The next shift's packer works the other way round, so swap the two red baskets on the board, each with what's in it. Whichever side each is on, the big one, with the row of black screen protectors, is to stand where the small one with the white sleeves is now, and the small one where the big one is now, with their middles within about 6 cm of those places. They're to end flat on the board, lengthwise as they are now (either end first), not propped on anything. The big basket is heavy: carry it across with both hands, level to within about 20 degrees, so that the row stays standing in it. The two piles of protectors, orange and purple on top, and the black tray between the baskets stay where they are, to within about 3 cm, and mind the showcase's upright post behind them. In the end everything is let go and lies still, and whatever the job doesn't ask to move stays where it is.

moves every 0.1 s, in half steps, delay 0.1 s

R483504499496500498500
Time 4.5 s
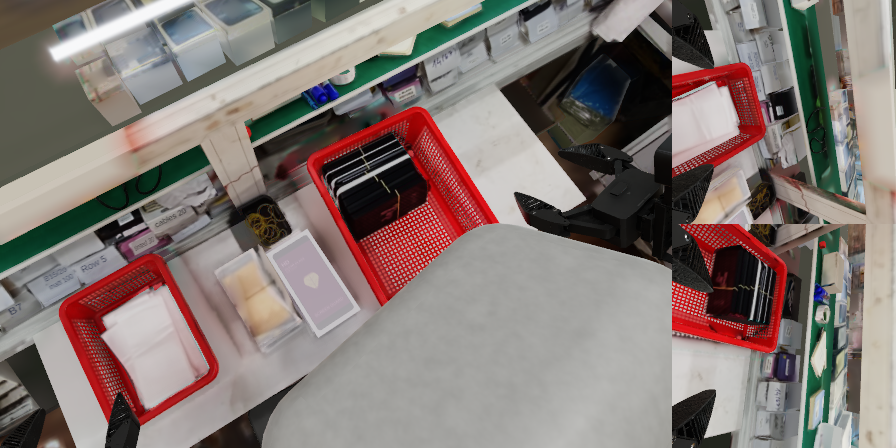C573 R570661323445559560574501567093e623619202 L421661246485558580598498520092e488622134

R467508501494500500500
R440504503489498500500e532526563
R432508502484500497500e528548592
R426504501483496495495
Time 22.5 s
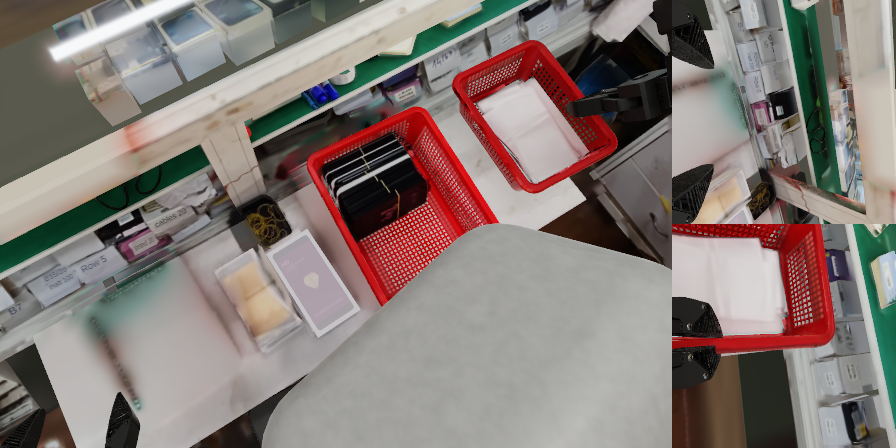C573 R602688363464586537587517547004e642567284 L421661246485558580598498520092e488622134

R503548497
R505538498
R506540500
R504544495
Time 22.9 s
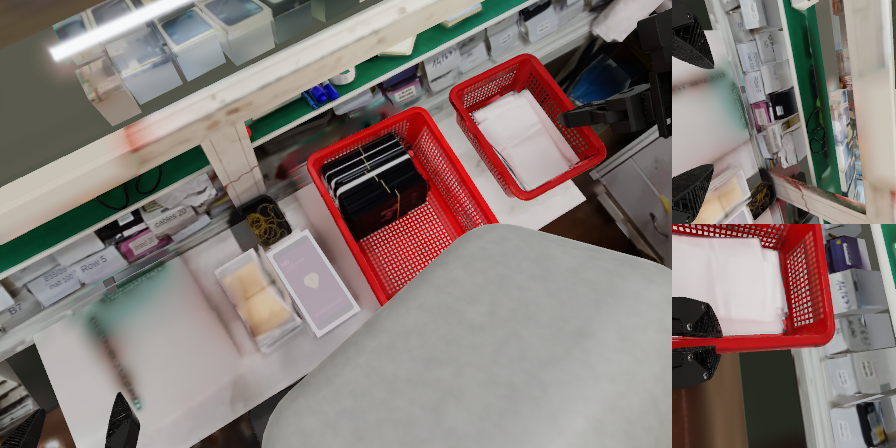C573 R603697363463586537587517546004e642575286 L421661246485558580598498520092e488622134

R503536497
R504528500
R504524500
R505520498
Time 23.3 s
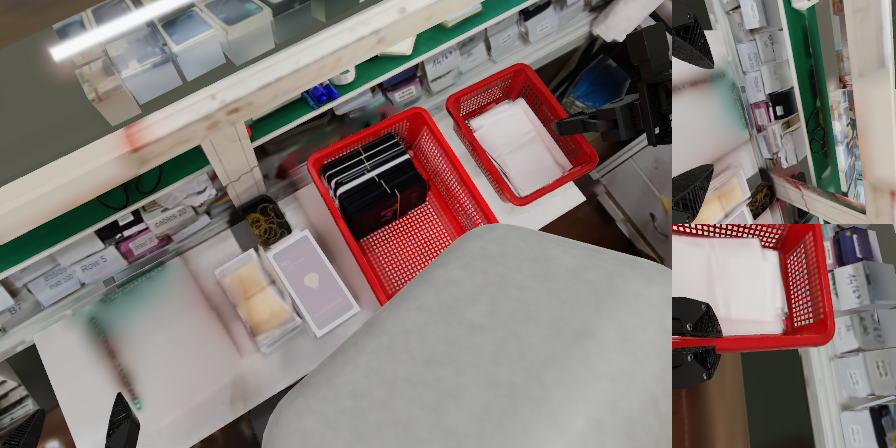C573 R603703363464586537587517546004e642580287 L421661246485558580598498520092e488622134

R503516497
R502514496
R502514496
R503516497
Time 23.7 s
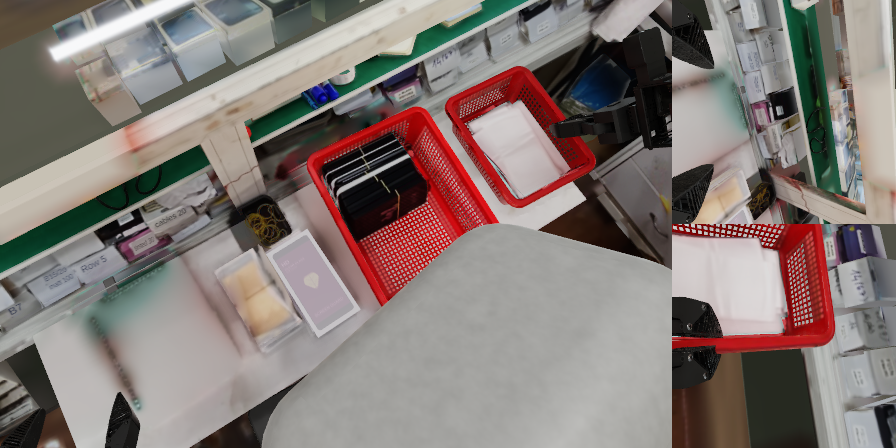C573 R603706363464586537587517546004e642582287 L421661246485558580598498520092e488622134

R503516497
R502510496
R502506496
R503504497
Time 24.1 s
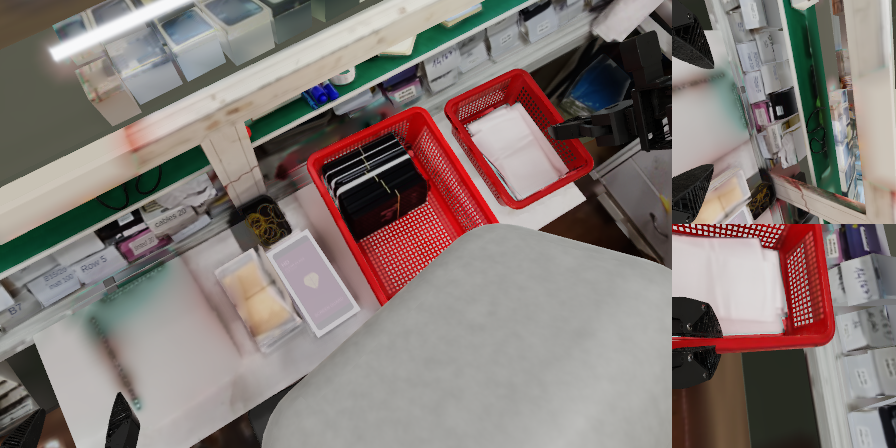C573 R603708363464586537587517546004e642583288 L421661246485558580598498520092e488622134

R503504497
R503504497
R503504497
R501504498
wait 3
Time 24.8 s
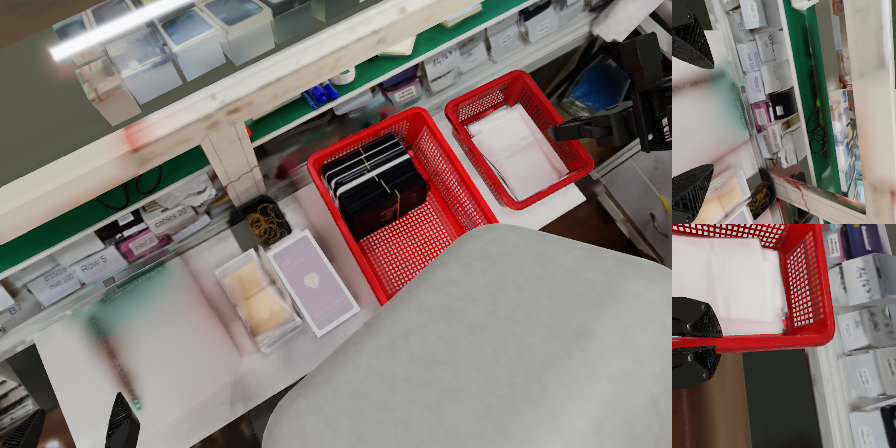C573 R603708363464586536587517546004e642584288 L421661246485558580598498520092e487622133

hold
R500500500500502500525
R500500500500502500525
R503484499500500500520 L505506515496498498500e461494490
R504468500500500500508 L508514532493498495500e437506495
R509448504 L523520549488500493500
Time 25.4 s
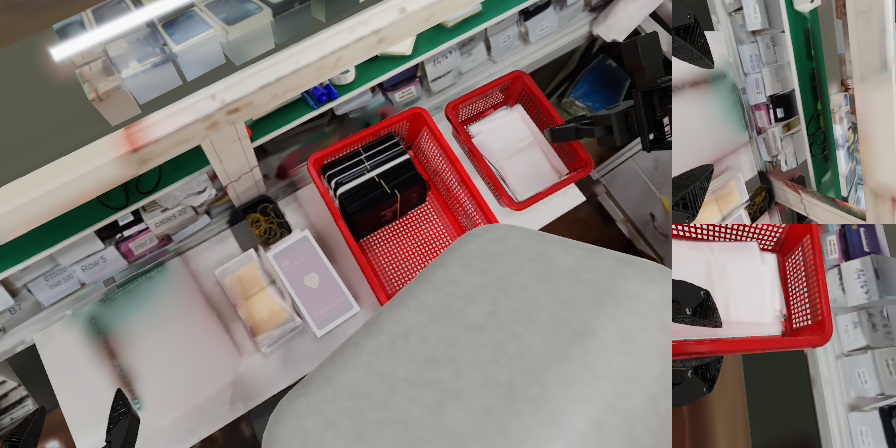C573 R603706363464586537587517546026e642582287 L421663247484560578597497522092e483624135

R507438505 L526518561486498492500
R496434509 L535508571484498491491
R484438506 L538506570482496490491e387596633
R472454504504500502500 L541500574483496489487e361546613
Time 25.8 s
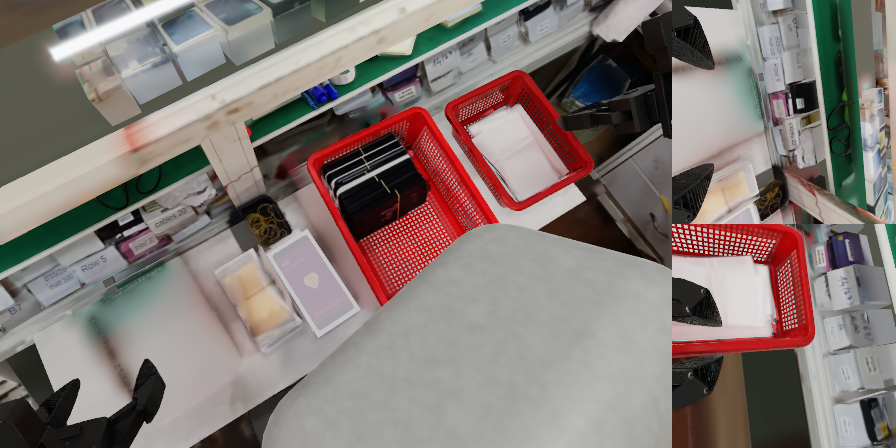C573 R604695363464586536587517546028e642573286 L427669257487571569596493526089e467638147

R464468502 L543516557471492486490e320480565
R456484497503502503500 L558518557465490481487e294446561
R455488498 L570524551456488477490e283428576
R456494497504500502500 L577542533444486472486e296422596
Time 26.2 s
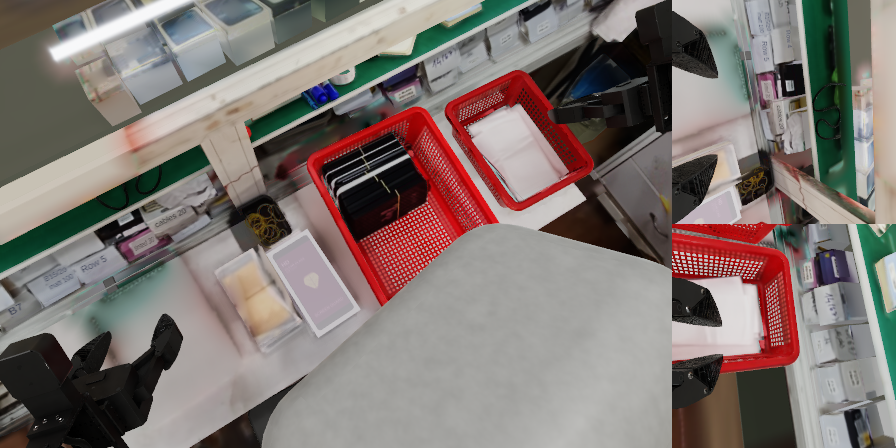C573 R597690363463585538587517546028e642570285 L435667270489573567595488528075e448640159

R453496498 L577556518437484473490e330430615
R450498496503502503500 L569558507441488481486e383452618
R451496497 L566544513455494488490e440484611
R450498494503500503500 L566522528476498490486
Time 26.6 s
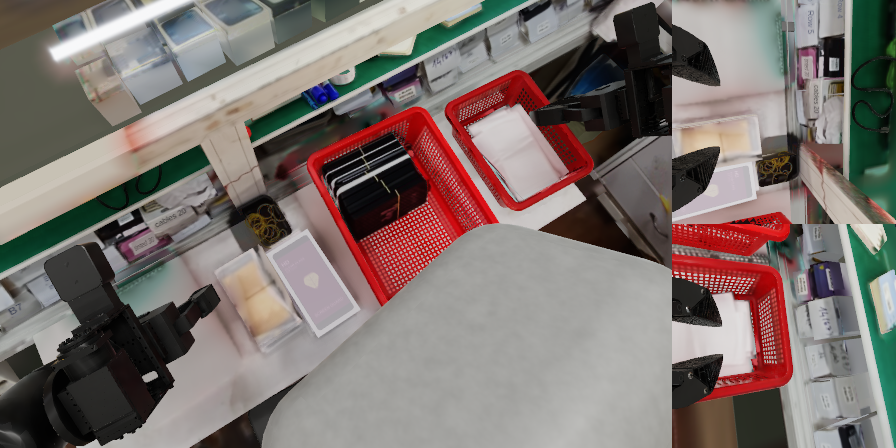C573 R589690362463584540588517545028e642571285 L448674276498591540589484542060e423631177

R451496497506500502500 L568512535485498489490
R451496497 L567512533492498494488e471478573
R451496497503500503500 L564512529496500500492e481482566
R451496497505500504500 L567512526497504501490
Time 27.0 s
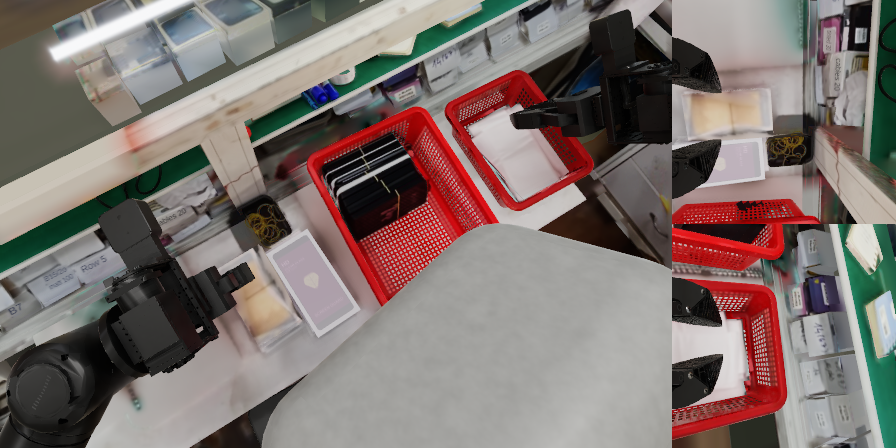C573 R580690361462582543588517545028e642574286 L462677283502595531587483547046e418629193

R451498497 L569510527500504500493
R450498494503500503500 L566510528500502500494e502494566
R451496497505502504500 L566512528e503488571
R453496498 L566512530
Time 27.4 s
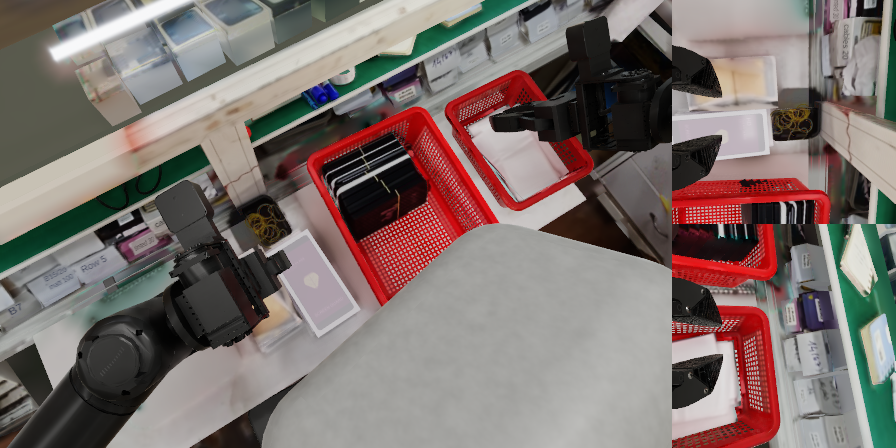C573 R570690360461580545588517545028e642578287 L475679288502595531587483546038e419629206

R450496494504500502500 L568512529
R451494497 L566510528e520492571
R451496497 L564510529e522488572
R451496499503500503500 L563512531
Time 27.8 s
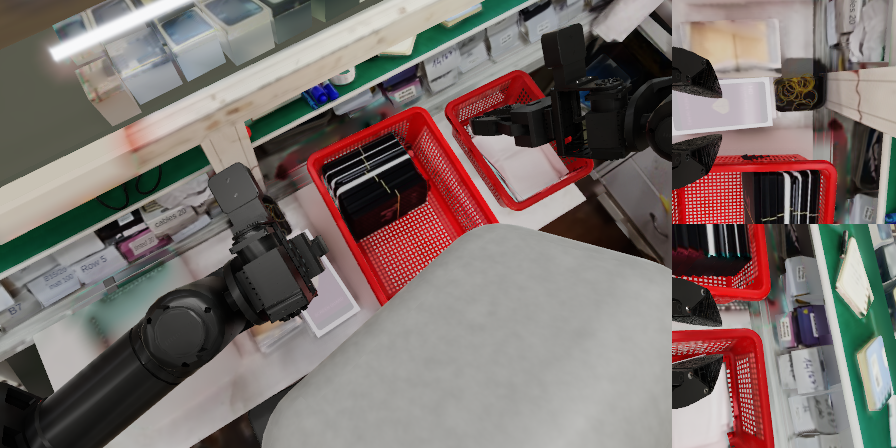C573 R562690359461579547588517545028e641583288 L488681294502595530587483546037e422629219

R451496497 L566512530
R471498496 L541508517e517488546
R474496500 L533510514e511482541
R473498502 L531514520
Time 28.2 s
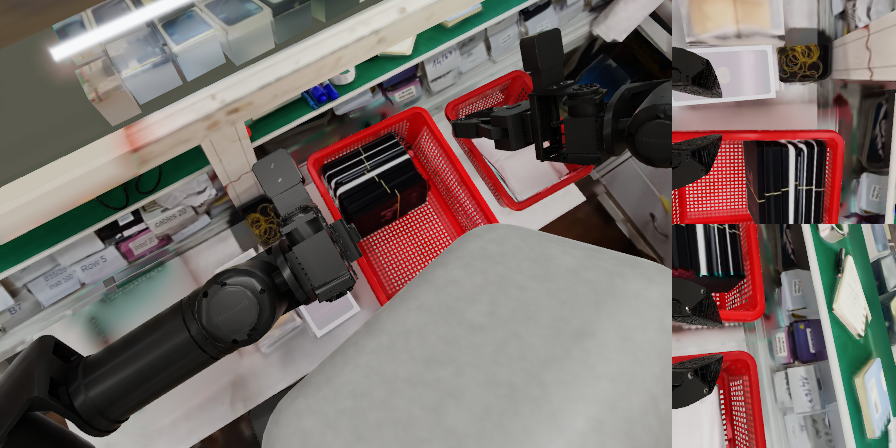C573 R554690358460578547588518545028e640588290 L499683299503595530587483546037e428629230

R468496499 L538514518
R480496500 L521508511
R485496500 L516512509e501476529
R487498501 L514516508e498470532
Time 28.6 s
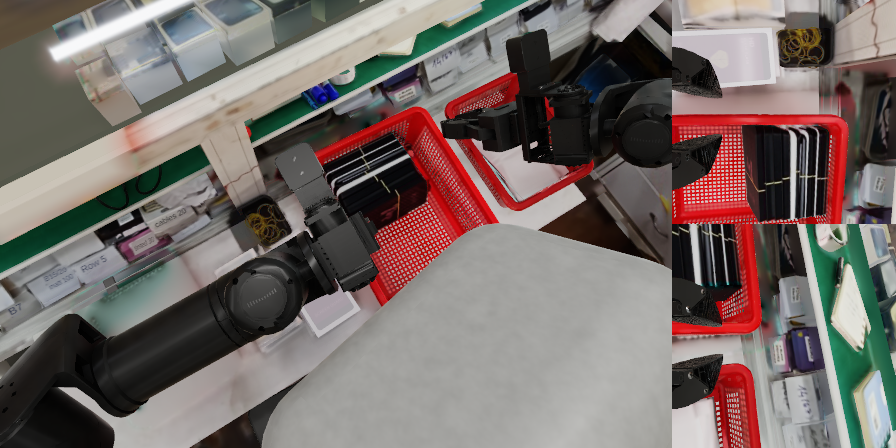C573 R550690358460578548588518545028e639591291 L505685302503595530587483545037e431628235

R485498500 L509516508
R487498501 L508514506
R488496502 L508510506
R490496502 L508508506e500476522
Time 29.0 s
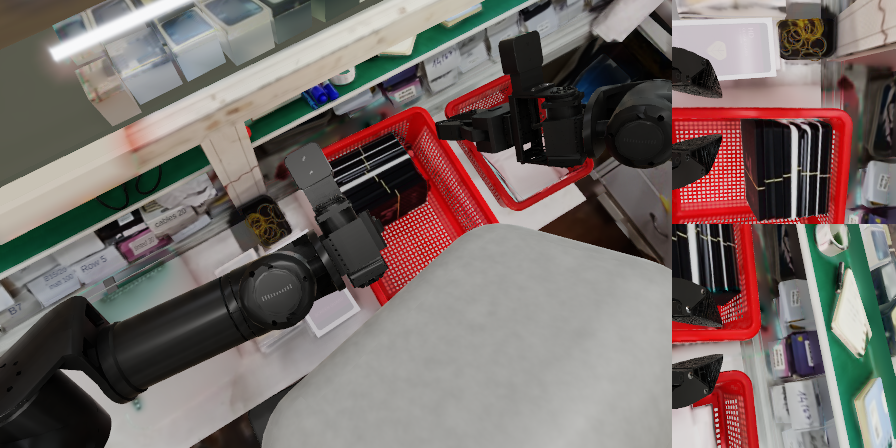C573 R548690358460578547587518545028e638593291 L507688304502595530588483545037e432625239

R492496503 L507508503e498470525
R493498501 L502508505
R493498501 L506510502
R493498501 L506506502
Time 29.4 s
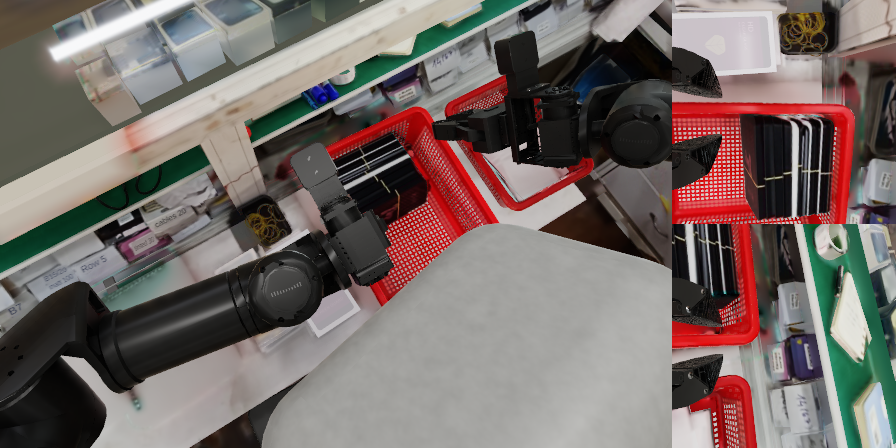C573 R546690358460578547587518545028e638594291 L508689304502595530588483545037e432621242

R497496503e500510496 L503502503e498482514
R498496504 Le496482514
hold
hold
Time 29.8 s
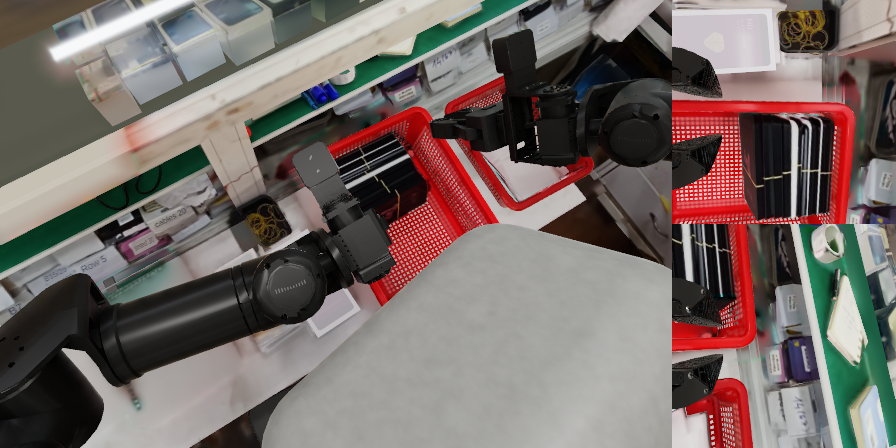C573 R545690358459578548587518545028e638595291 L508690305502595530588483545037e432620244

hold
hold
hold
hold
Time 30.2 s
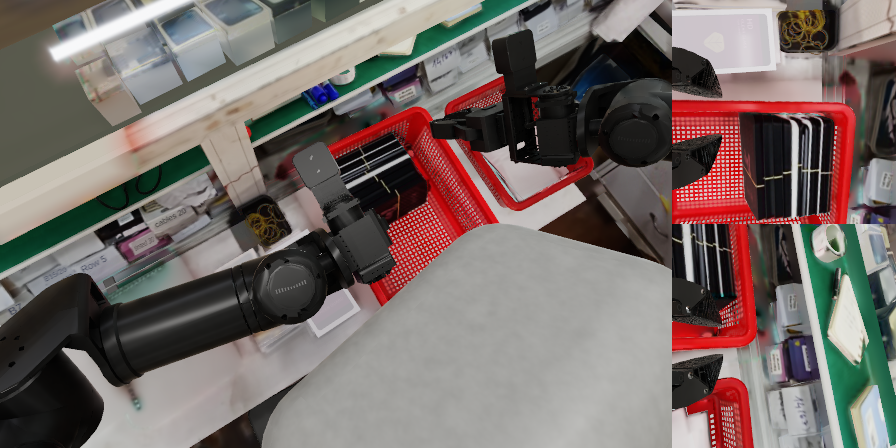C573 R545690358460578548587518545028e638595291 L509690305502595530588484545037e432620244

hold
R498522495503500499500 L504524495
R496542490 L509546493
R494562484 L509568493
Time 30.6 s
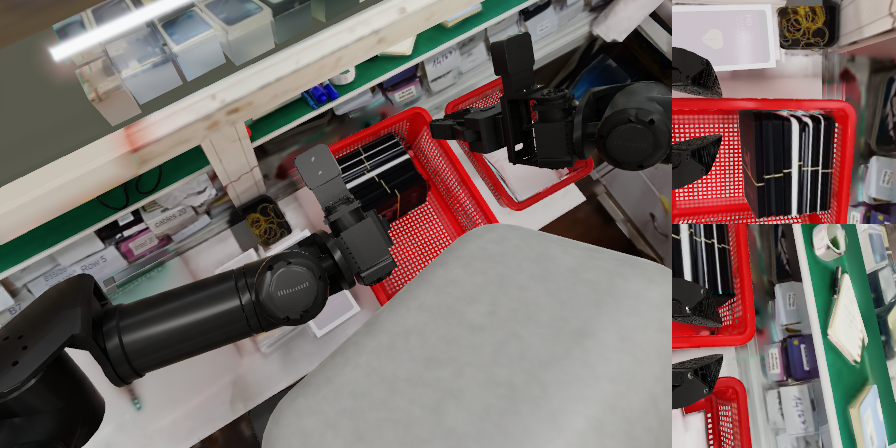C573 R545692358460577549587516546028e637597291 L509692305503595531588483545037e433620244

R494566489 L509574499
R493550491 L504558500496498500487
R494532493 L502538496497498501487
R498514499500500500472 L500518500500500500466
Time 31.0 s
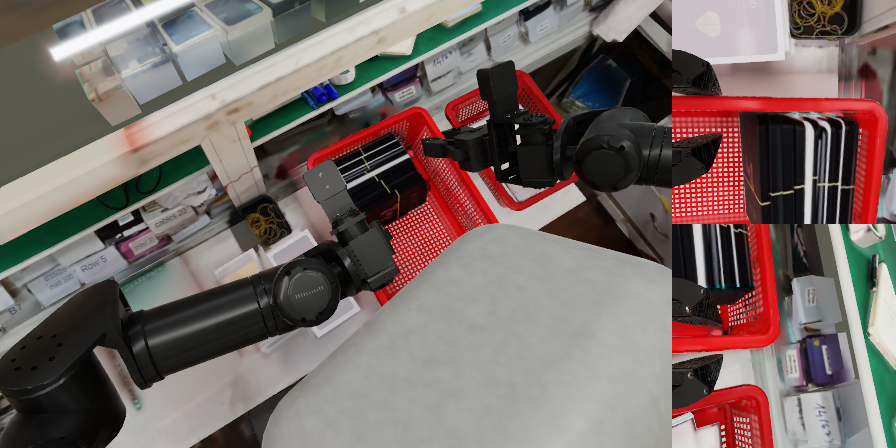C573 R544703356460578549588516545028e635605290 L511704305503595530587483545031e436624244

R498504499500500500472 L500510496498500499472e500494504
R498500499500500500482 L498504499497500501483e500494506
R500500500500500500495 L499500502499500502495
R500500500500500500495 L499500502502500501495
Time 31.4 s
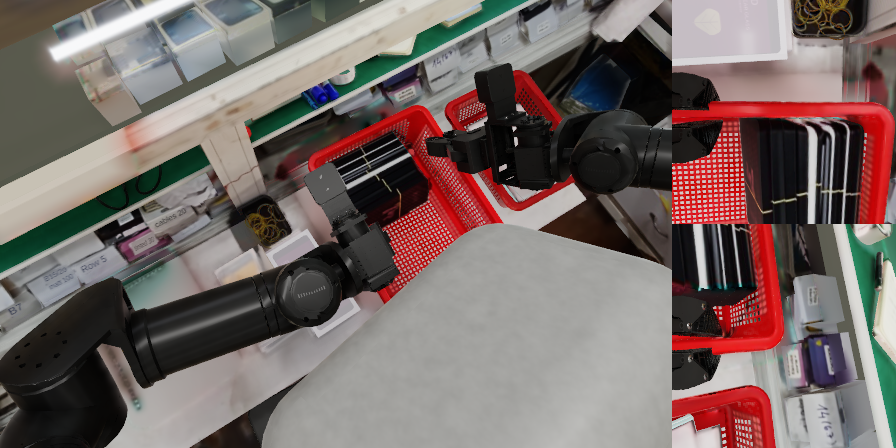C573 R544704356460578549588516545006e634606290 L511706304503596529587484546006e437624244

R500500500500500500495 L499500502502500501495
R500478494 L502478496
R503458488 L504458491
R504424486 L508426486
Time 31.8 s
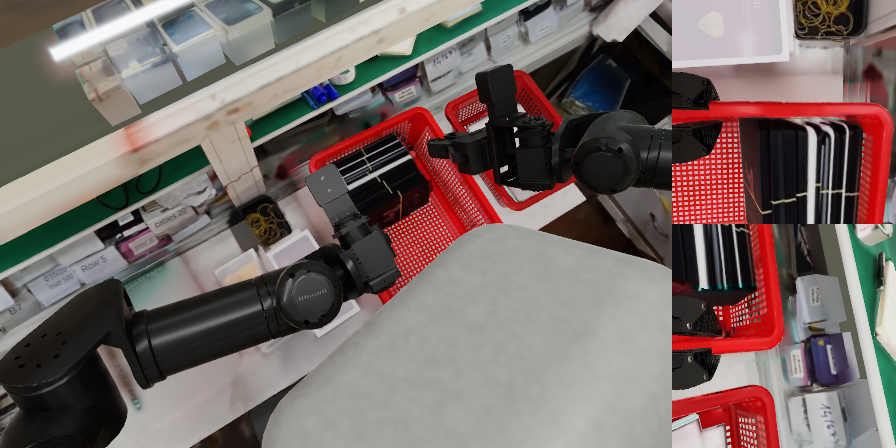C573 R544703354461579548588516545006e635604290 L512704303502596529588484546006e436624244

R505400489 L507402488
R501430498 L506434496
R496470505 L502474505
R496492505 L498494504e496490505
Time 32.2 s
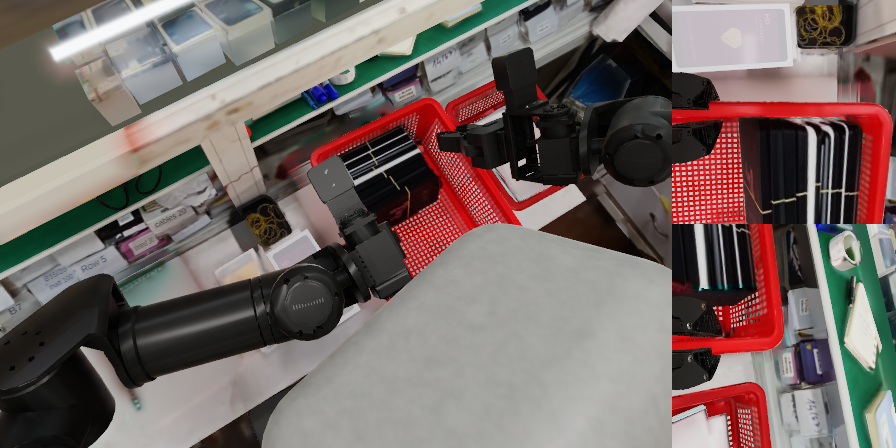C573 R546690351461579548588516545006e639593290 L513691300502596529588484546006e434621245

R496492505 L498494504e496490505
R496492505 L498494504
R496492505 L498494504
R496492505 L500494504
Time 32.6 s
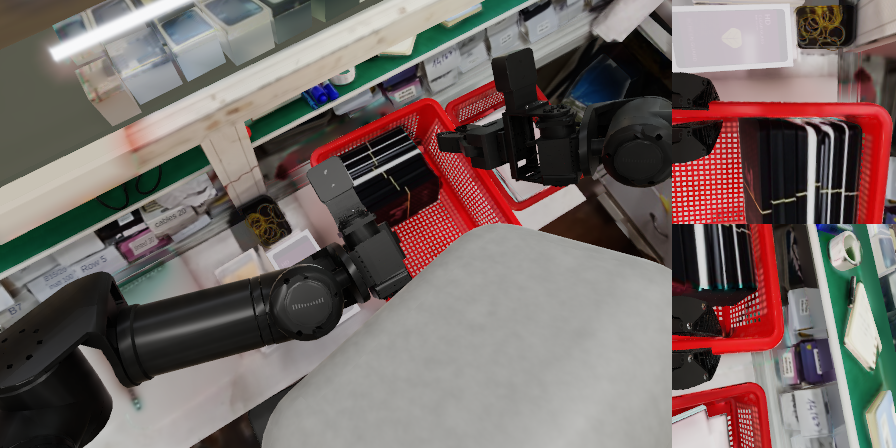C573 R546690351461579548588516545006e639593290 L513691300502596529588484546006e434620245

R498494506 L500496504
R498494504 L501496503
R499496502
hold
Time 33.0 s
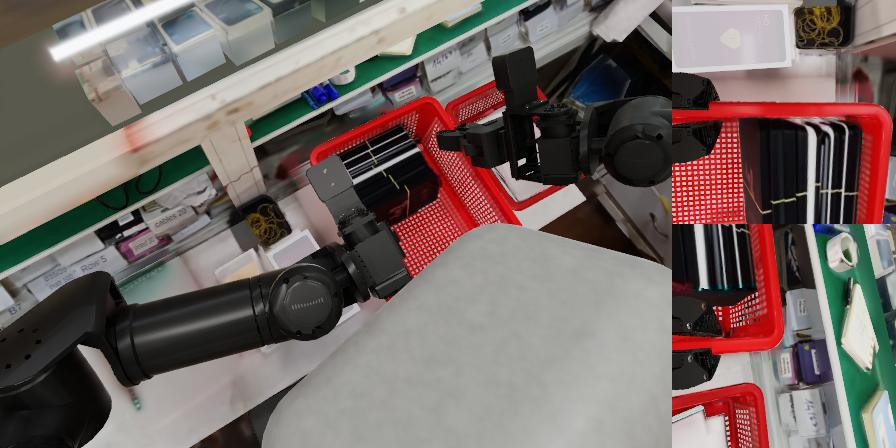C573 R545690352461578548588516545006e639593290 L513691301502595530588484546006e434620245

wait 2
R488500493 L490500493
R478500486 L480500485
R462500477 L467502475
R453502472500496500495 L459502468500498500495e459478478
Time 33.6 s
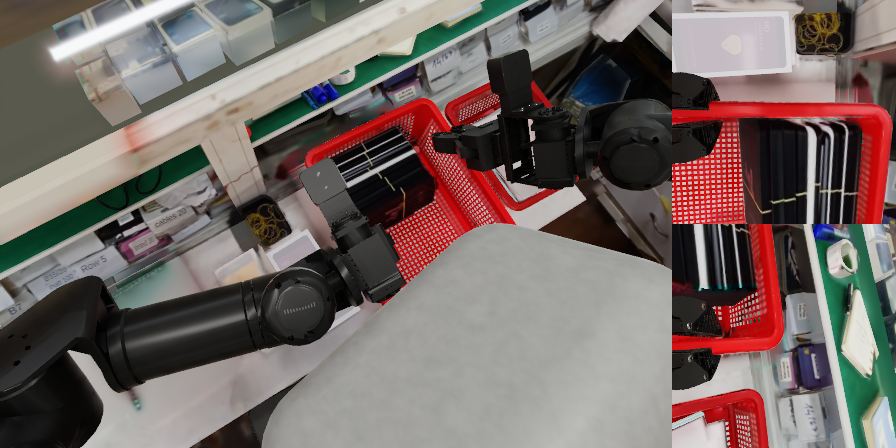C573 R543689350461578549588516545006e638595290 L510690299502595530587484546006e431619243

R445502466 L451504462e454474474
R439500463499496502495 L445502460500498500495
R436502462499494502495 L444504457500496500495
R436502462500494500495 L447504456499494502495
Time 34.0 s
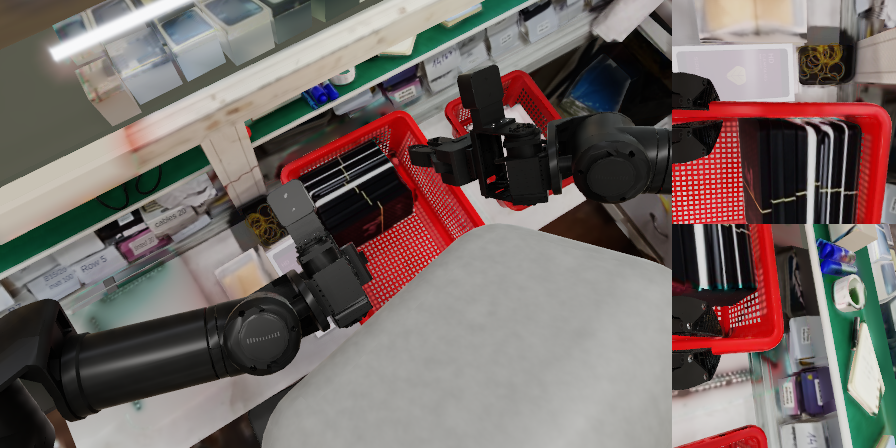C573 R532689344459578548587516547006e635604291 L500690292502595530586483548006e422616237

R436502462498494499495 L447504456
R436502462498494499495 L447504456498496499495e459478452
R434500461e463562495 L444504457e459474448
R434500461499494502495e459564494 L442504458499496502495
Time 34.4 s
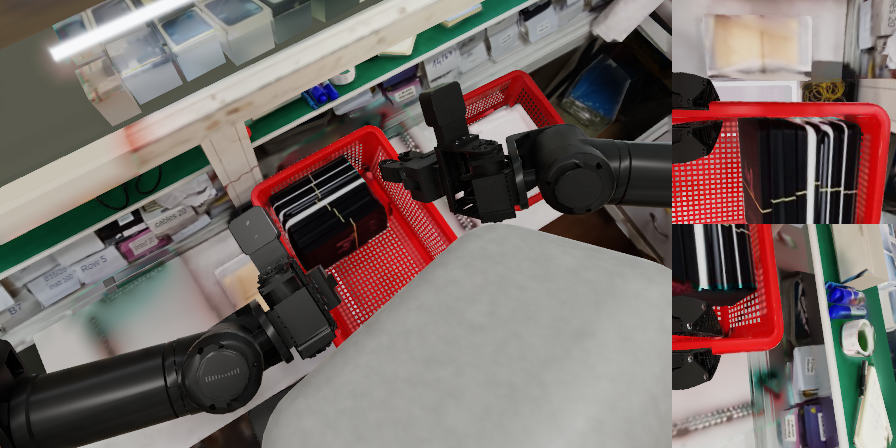C573 R519690337458578547585515550006e628614292 L490691284501595530585483551006e414612227

R435500459 L442502458
R437502458 L440504457
R435502457 L437504458
R435502457 L437504458
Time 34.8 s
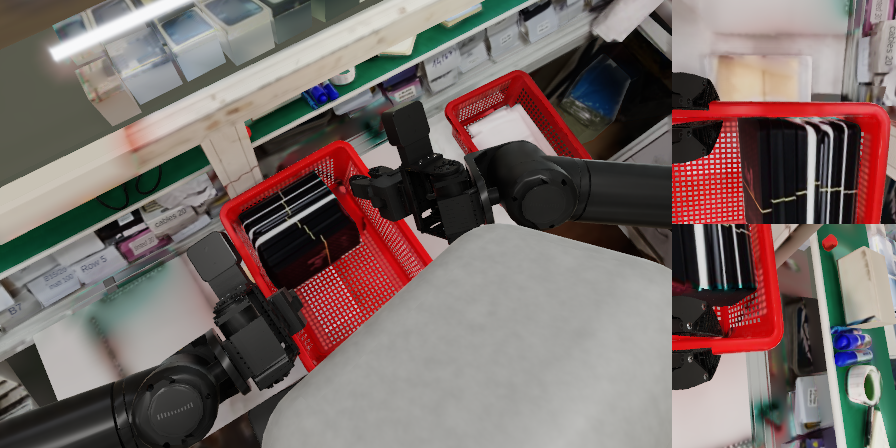C573 R507689330457578546584516551006e619626291 L478690277500595531584483552006e407607214

R435500457 L438502456
R435500457 L438502456
R435500457e438550482 L437504458
R435502457e437548480 L438504456
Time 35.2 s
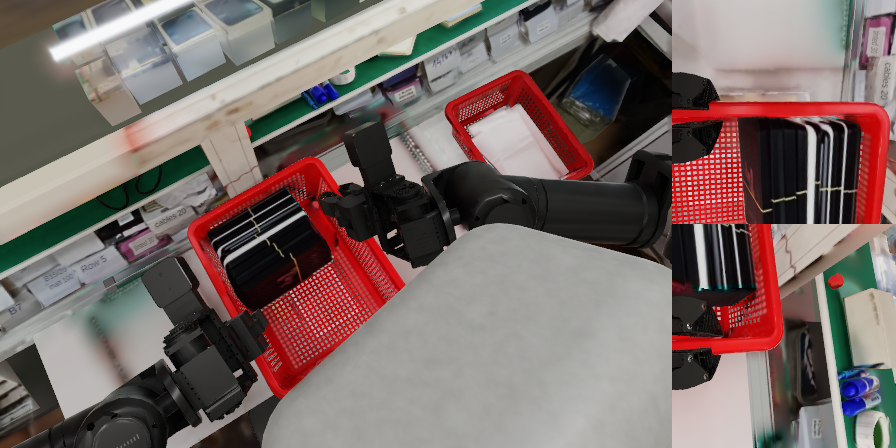C573 R495689323457578546584516552006e608634290 L466690269500595531584483551006e403600199

R436502456 L436504456e500472413
R437502454 L436504456
R435500457 L437502458
R435500457 L437502458
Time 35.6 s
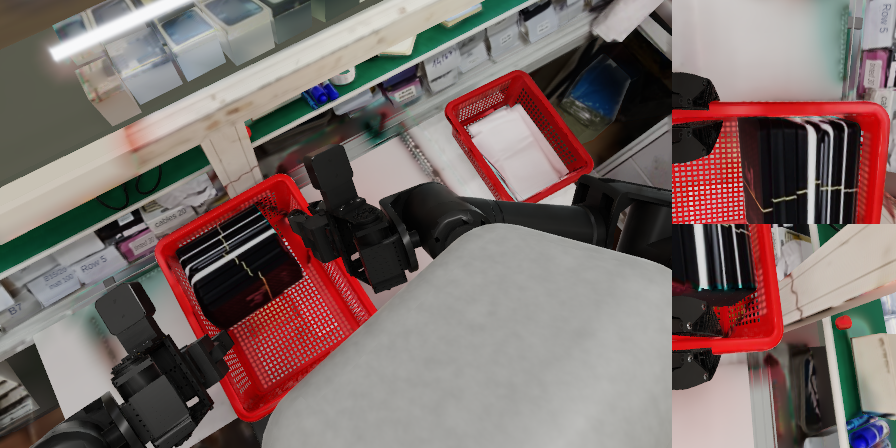C573 R483690315457578546584516551006e596642287 L454690262500595531584483551006e402594182

R435498457 L435502457
R435498457e433528469 L435502457
R435498457e432524467 L437502458
R438500456 L437504458
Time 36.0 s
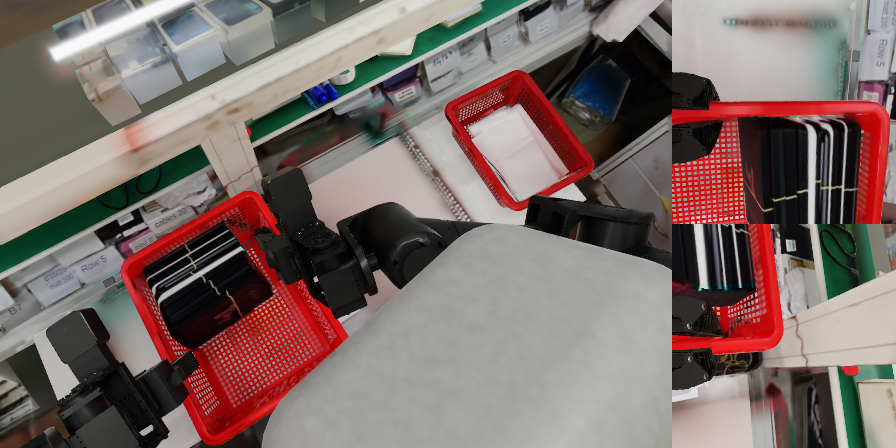C573 R470690308457578546584516552006e583647283 L442690254500595531584483551006e405588169

R435500457 L435504459
R432498460 L433502463
R433496463 L432502465
R433498463 L432502465
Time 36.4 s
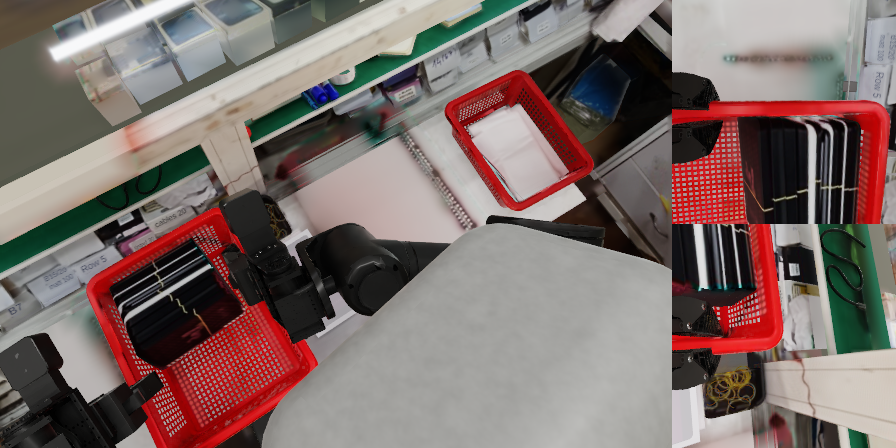C573 R458690301457578546584516552006e570649278 L430691247500595531584483551006e409583160

R431498464 L430502466e510472481
R429498468 L429502468e507472488
R434510472 L434516472
R438522476 L440528477
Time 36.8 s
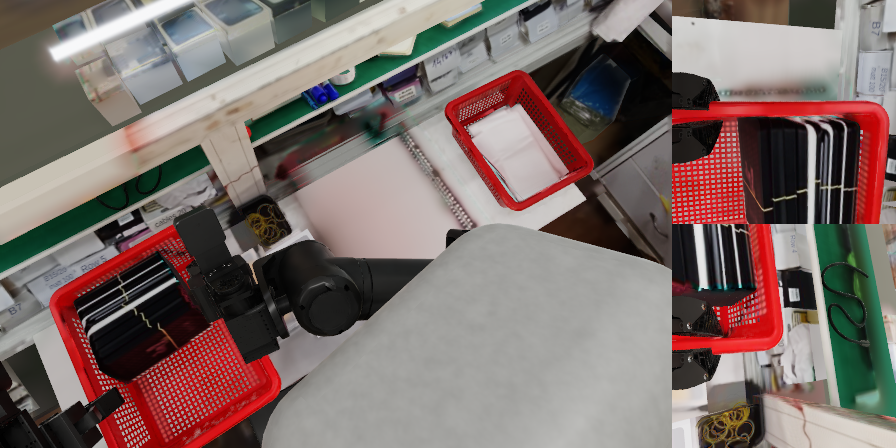C573 R445690296457578546584516551006e558648275 L416691242500595531584483551006e411579156

R462516482e463472536 L463522484
R476518494 L480528491
R482528497 L485538494
R483532495 L488540493
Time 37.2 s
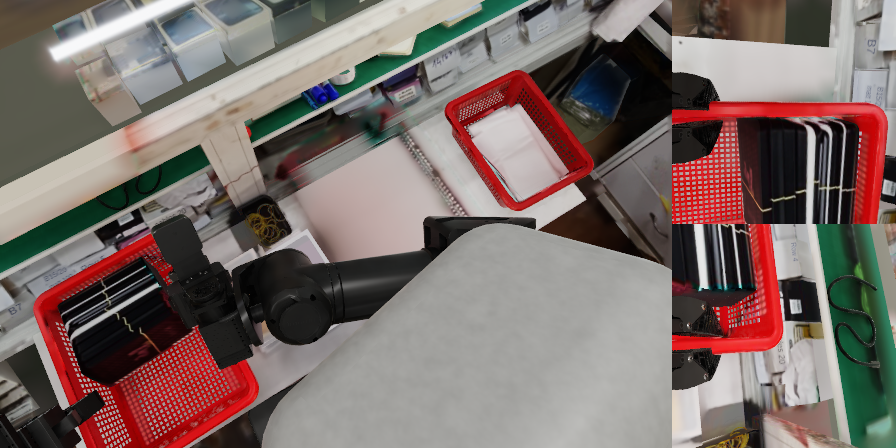C573 R438695295457578546584517551006e551644279 L409695241500595531584483551006e410580157

R485524494 L491532492
R488518497 L493528495
R491516496 L496524494
R493512495 L497520492
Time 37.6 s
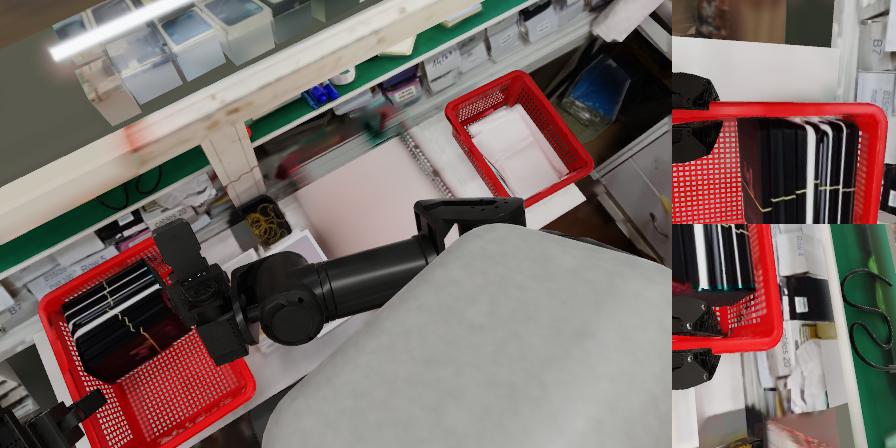C573 R436701295457578546585517551006e549641284 L407701242500595531584484551006e409582160

R494508493 L499518493
R494510493 L499518493
R494510493 L497516492
R493508495 L497516492
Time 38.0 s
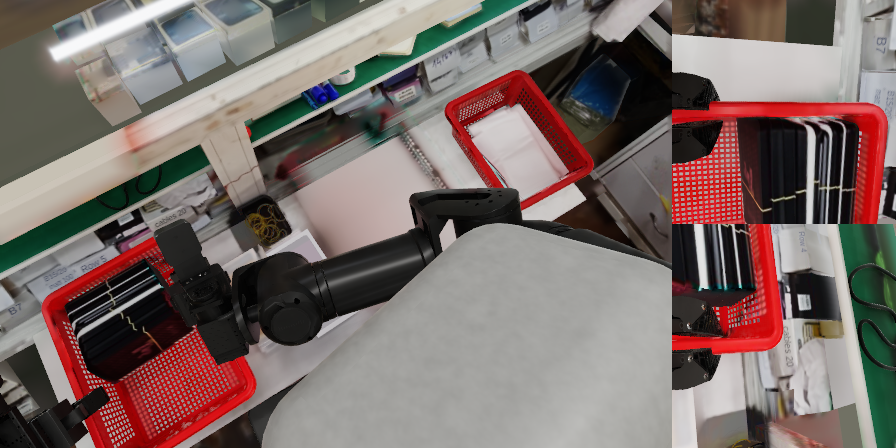C573 R436703296457578546584517551006e547639286 L407703243500595531584483551006e408583162

R494506493e487484514 L497516492
R496506490e489488511 L500512489
R496504490 L501510487
R498504488 L501508487
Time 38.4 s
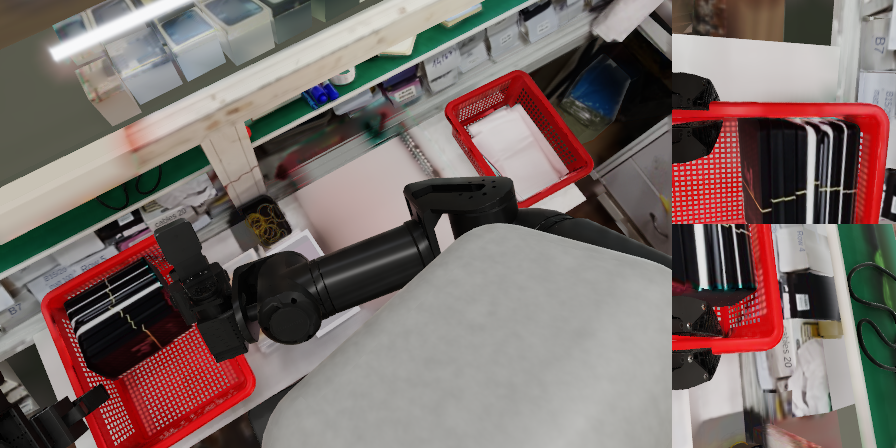C573 R435704297457577546584517551006e546636288 L406704243500595531584483551006e408584163

R498504488 L501508487
R498504488 L501508487
R498504488 L501508487
R499502491 L503506488
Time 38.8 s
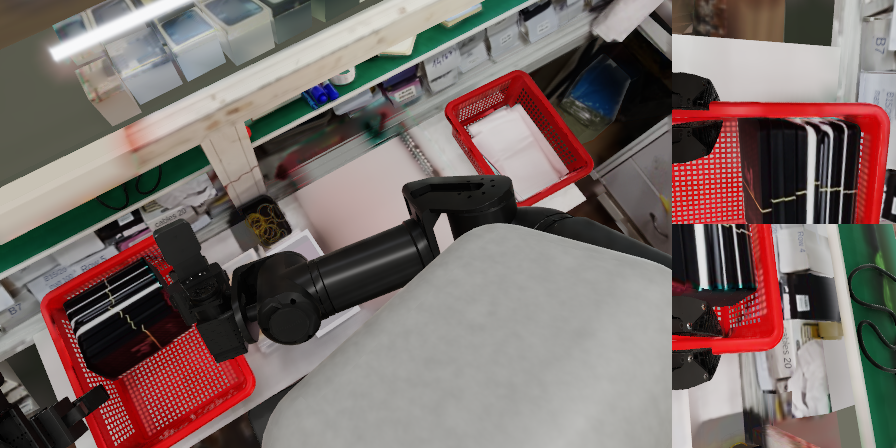C573 R435704297457577546584517551006e546636288 L406705243500595531584484551006e408584163

R499502493 L502504490
R500502494 L502504494
R500502496 L502502496
hold
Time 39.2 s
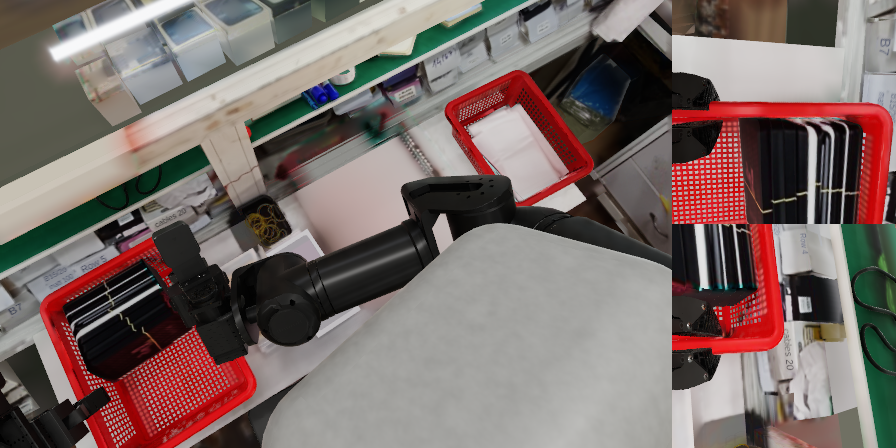C573 R435704296456578546584516552006e546636288 L406705242500595531584484552006e408584163

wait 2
R501500498500500500523 L501500498498500499523
R501500498500500500523 L501500498498500499523
R505474504500500500519 L497496503500500500518
R512452514500502500508 L494492504502498501507
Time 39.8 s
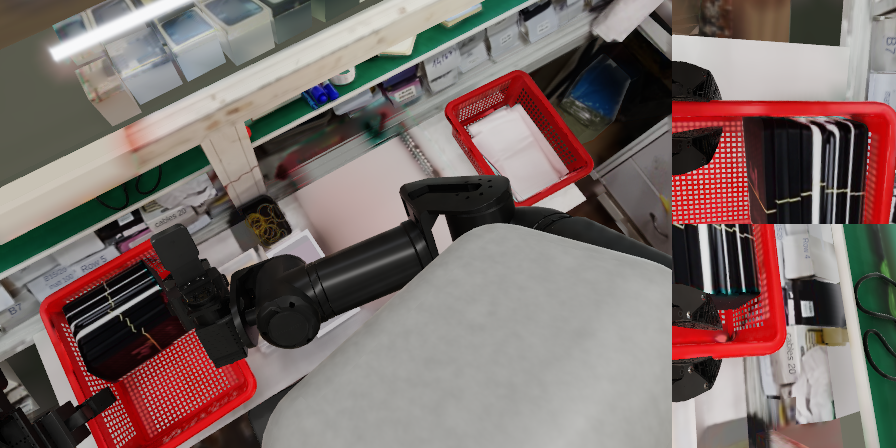C573 R435703294456578545583517553023e546636289 L407705241500596529584484552023e408584163

R518434523 L496490505
R527432524 L497488503
R523446523 L496488505
R537464526 L497488503
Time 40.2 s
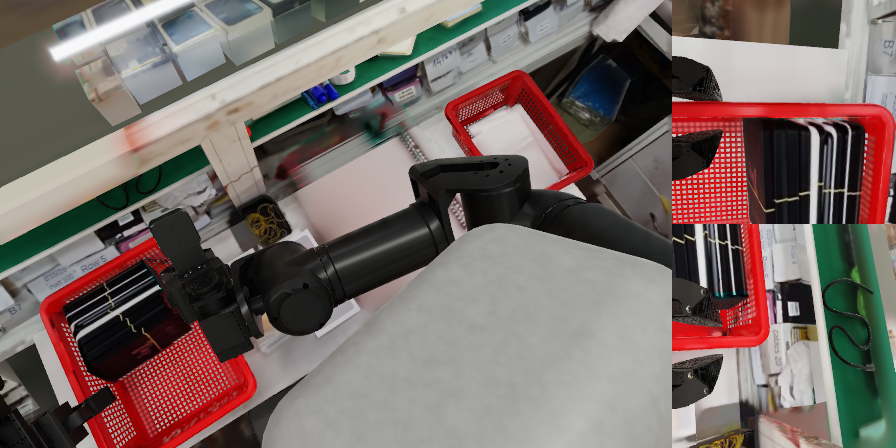C573 R438691296456578544583517553028e550633294 L407704241500596530584484552026e408583162

R554476532 L496486505
R566488539 L497484503
R567494537499502497500 L496484505
R571500537 L497486503
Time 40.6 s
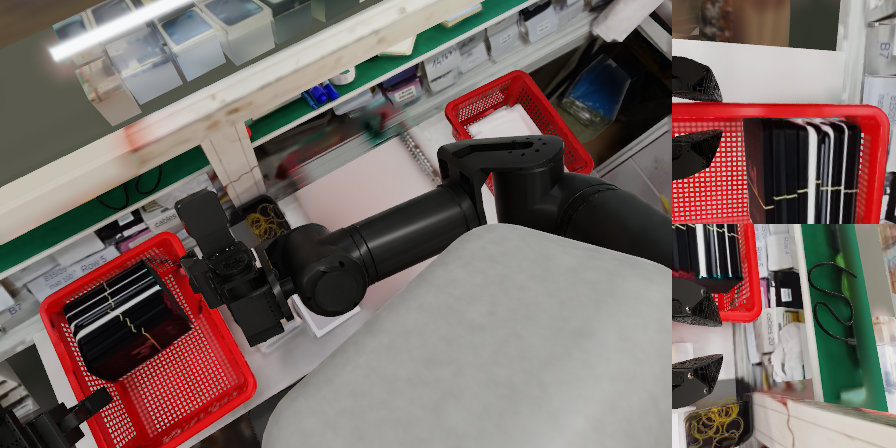C573 R449687300456578544583517553028e559632300 L406702241500596530584484552026e408583161

R569498536e571504513 L497486503
R568500533e573504507 L497486503
R568502533498504499500 L496484505
R569502536 L496484505
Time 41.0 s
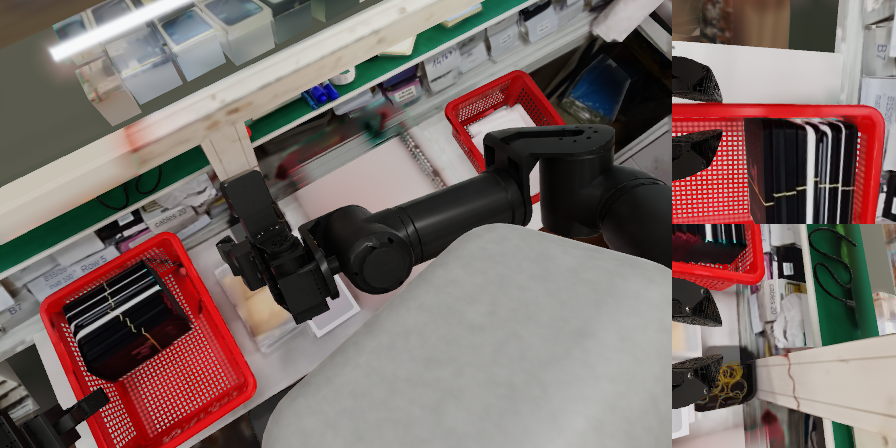C573 R462687306457579544583517552028e573632303 L406700241500596529584484552026e409582160

R570502534 L496484505
R571502532499502497505 L497486503
R570502534499502497505 L497486503
R569500536498504499505 L497484503
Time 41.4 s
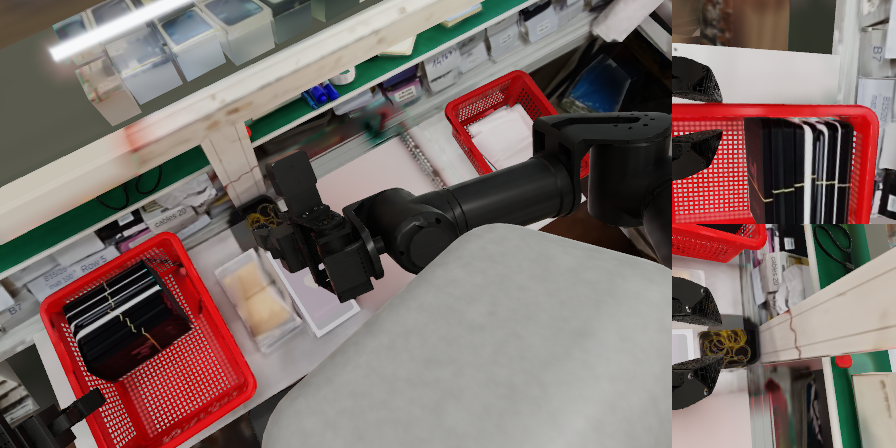C573 R475687312457580543584517552030e587629305 L406698240500596530584484552026e409581159

R572502535e572484494 L497484503
R570502534e569482490 L497484503
R570502534499502497500 L497486503
R572500535 L494486504
